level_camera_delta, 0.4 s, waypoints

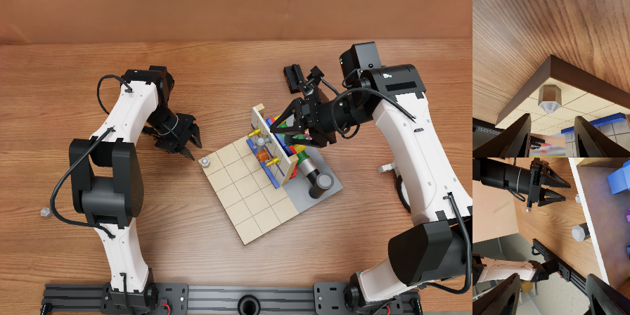R 93 617 288, -80 60 -5, 60 80 0, 57. L -108 801 324, 46 85 -25, 47 0 88, 36. Camera 888, 0 93 36, 100 0 0

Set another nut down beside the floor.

R500500500500500500501 L450447488505493513501
